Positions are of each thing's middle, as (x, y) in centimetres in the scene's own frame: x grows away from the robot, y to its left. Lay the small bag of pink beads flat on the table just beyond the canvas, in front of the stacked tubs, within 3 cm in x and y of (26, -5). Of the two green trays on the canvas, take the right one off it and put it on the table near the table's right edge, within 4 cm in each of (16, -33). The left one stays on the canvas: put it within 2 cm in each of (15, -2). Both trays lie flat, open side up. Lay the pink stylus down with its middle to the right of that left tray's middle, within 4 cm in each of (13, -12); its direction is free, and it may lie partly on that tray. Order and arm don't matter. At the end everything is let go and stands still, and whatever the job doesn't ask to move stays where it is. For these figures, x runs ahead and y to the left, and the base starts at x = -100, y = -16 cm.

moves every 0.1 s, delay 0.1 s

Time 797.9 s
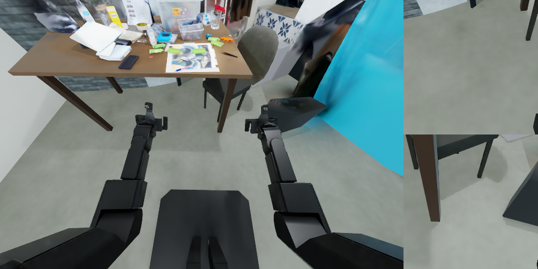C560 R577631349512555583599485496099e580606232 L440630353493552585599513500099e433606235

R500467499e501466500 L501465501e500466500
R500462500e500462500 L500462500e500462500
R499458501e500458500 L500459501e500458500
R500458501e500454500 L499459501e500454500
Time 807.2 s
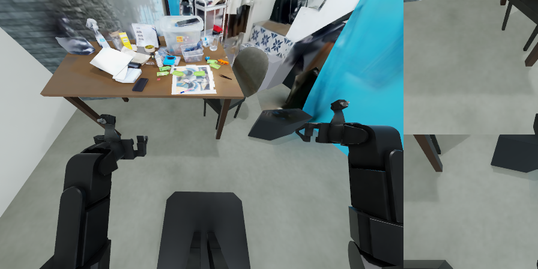C559 R609601311502581558600500497099e610588208 L436596301501564577600500498099e424598194

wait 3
B504502500
B509504500
B513506500
B517508500
B518508500
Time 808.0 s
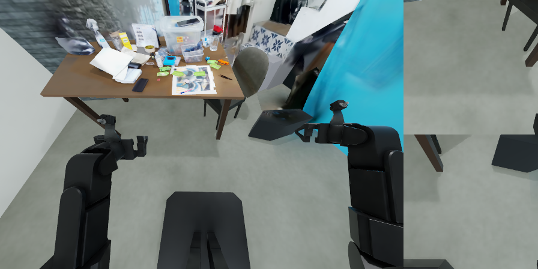C559 R608601311502582558600500497099e609588208 L436596302501564577600500498099e424598194

B519509500
B519508500
B519509500
B519509500
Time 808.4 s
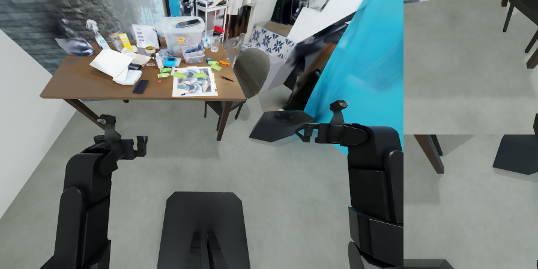C560 R613606316502582558600500497099e614593213 L441601307501564577600500498099e429602199

B519509500
B519509500
B519508500
B519508500
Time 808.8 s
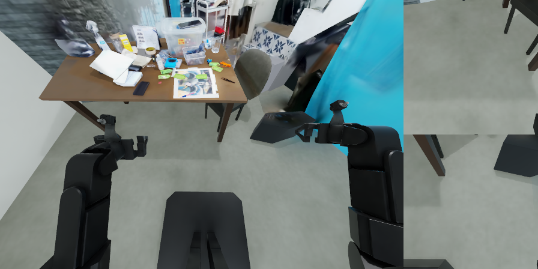C559 R604606312502582558600500497099e605593210 L432601303501564577600500498099e420602195

B519508500
B519508500
B519509500
B519509500
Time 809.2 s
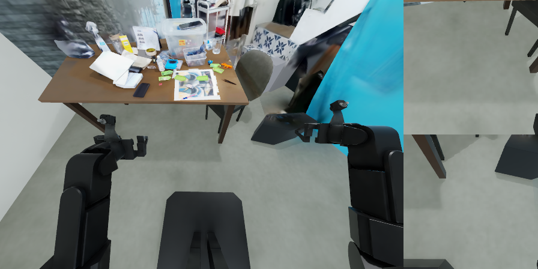C560 R608603314501582558600500498099e610590212 L436598304500564577600500499099e425600196

B519509500
B519509500
B519509500
B519508500
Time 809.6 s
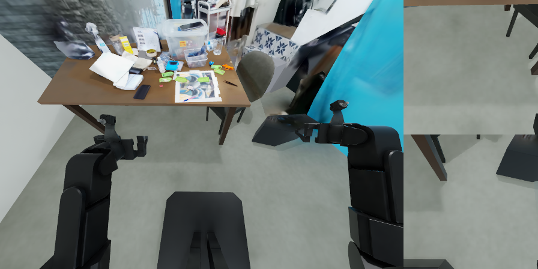C560 R604601316502582558600500496099e604588213 L432596309502564577600500497099e419597201

B519508500
B519508500
B519509500
B519509500
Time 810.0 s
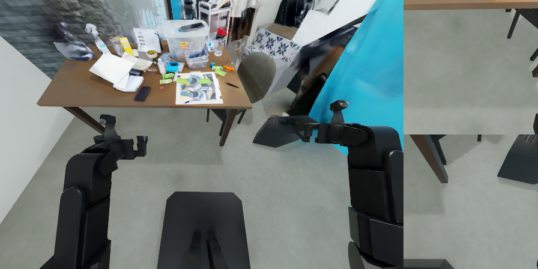C560 R606604315501582558600500498099e609591212 L434599304500564577600500499099e423600196

B519509500
B519509500
B519508500
B519508500
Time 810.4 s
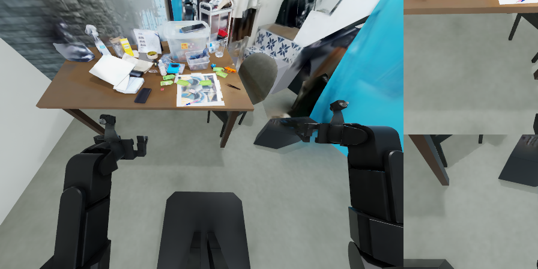C560 R607604315501582558600500498099e610590212 L435599304500564577600500499099e424600196

B519508500
B519509500
B519509500
B519509500
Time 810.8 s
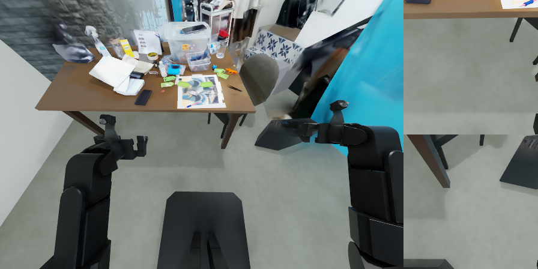C560 R610604312502582558600500497099e611591210 L438600304501564577600500498099e426601196

B519509500
B519508500
B519508500
B519508500
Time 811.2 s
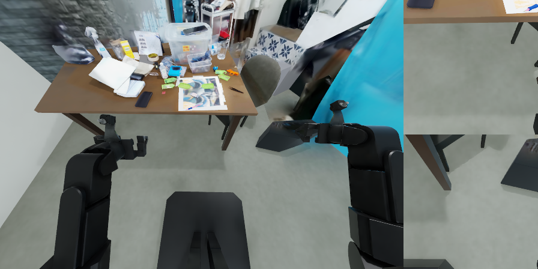C560 R607604314501582558600500498099e609591212 L435599304501564577600500499099e424601196

B519509500
B519509500
B519509500
B519509500
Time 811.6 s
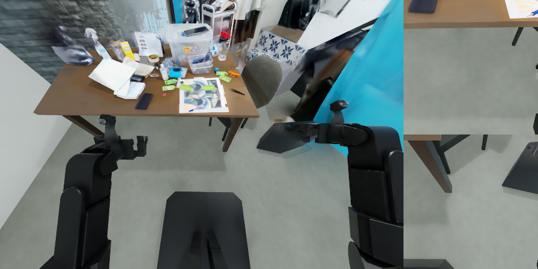C560 R608605315501582558600500498099e610592212 L436600305501564577600500499099e425601197

B519509500
B519508500
B519508500
B519508500
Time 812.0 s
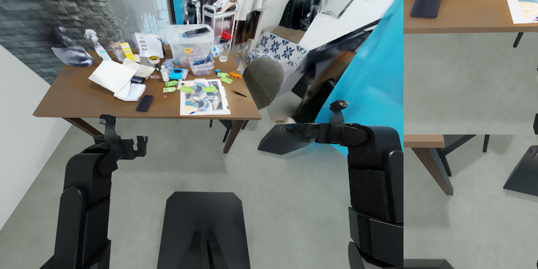C560 R608603316501582558600500498099e610590213 L436598305500564577600500499099e425599197

B519509500
B519509500
B519509500
B519509500
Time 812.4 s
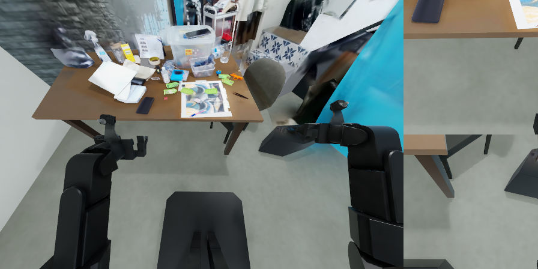C560 R610604313502582558600500497099e611591210 L438600304501564577600500498099e426601197

B519508500
B519508500
B519508500
B519509500
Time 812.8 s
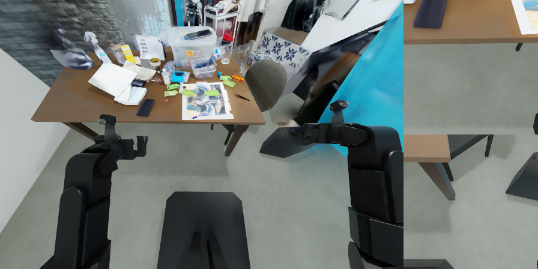C559 R605604318502582558600500497099e606590216 L433599310501564577600500498099e421600202

B519509500
B519509500
B519509500
B518509500
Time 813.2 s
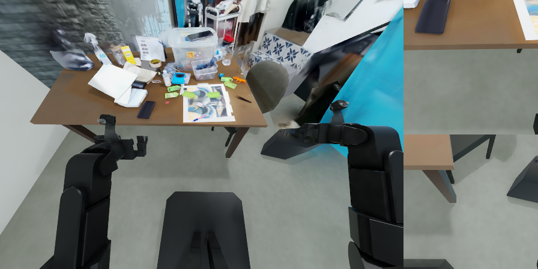C560 R607605312502582558600500497099e608591210 L435600305502564577600500498099e422601197

B518508500
B519508500
B519508500
B519508500
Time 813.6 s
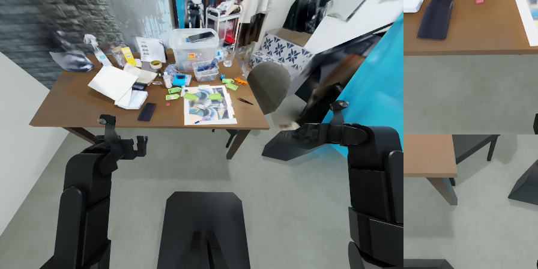C560 R610605314502582558600500497099e611592212 L438600305501564577600500498099e426601198

B519509500
B519509500
B519509500
B519509500
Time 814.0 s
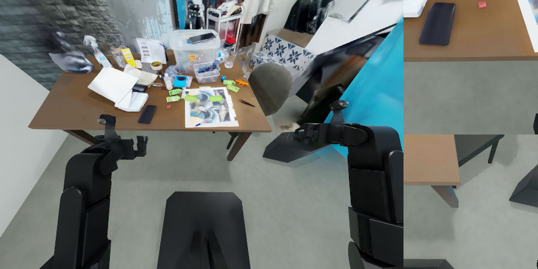C560 R607604313501582558600500498099e609591210 L435599303501564577600500499099e424600195

B519509500
B519509500
B519508500
B519508500
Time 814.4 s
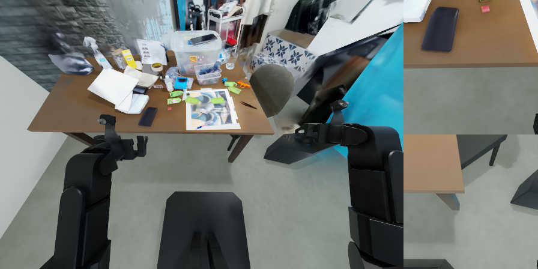C560 R610605316501582558600500498099e612591213 L438600305500564577600500499099e427601197

B519508500
B519508500
B519509500
B519509500
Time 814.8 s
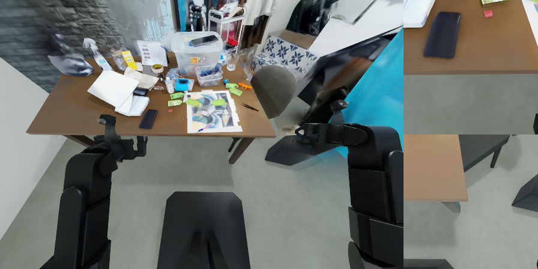C560 R610605316501582558600500498099e612591213 L438600305500564577600500499099e427601197

B519509500
B519509500
B519509500
B519508500
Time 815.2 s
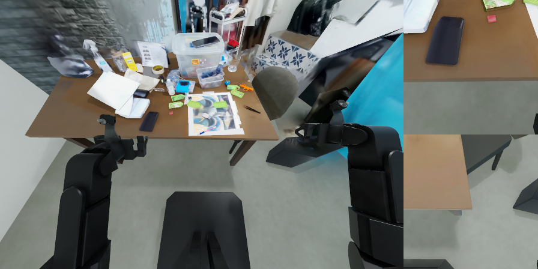C560 R607610313501582558600500498099e609597210 L435605303501564577600500499099e424607195

B519508500
B519508500
B519509500
B519509500
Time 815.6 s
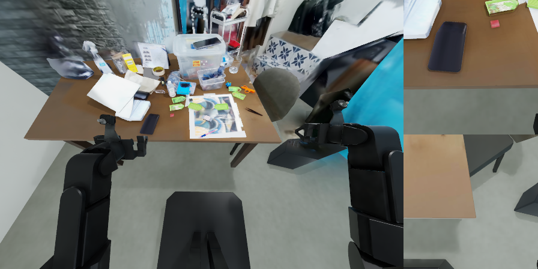C560 R609605314501582558600500498099e611591212 L437600304500564577600500499099e426601196

B519509500
B519509500
B519508500
B519508500
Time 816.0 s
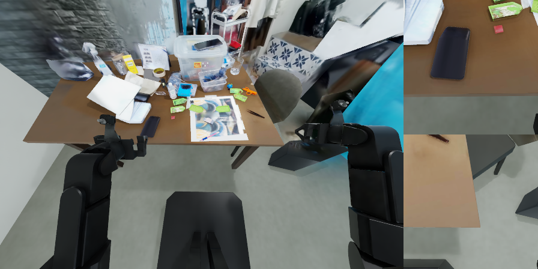C559 R611602316501582558600500499099e614589213 L439598304500564577600500500099e429599196

B519508500
B519509500
B519509500
B519509500
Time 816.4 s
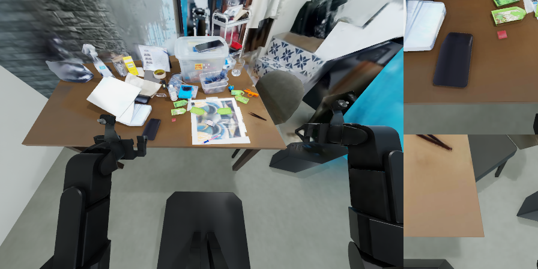C560 R608604314501582558600500498099e610590212 L436599305501564577600500499099e425600197

B519509500
B519509500
B519508500
B519508500
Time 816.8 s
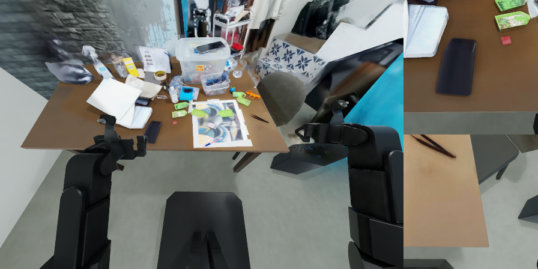C560 R607605316501582558600500498099e609592213 L435600306501564577600500499099e424601198

B519508500
B518509500
B518509500
B519509500
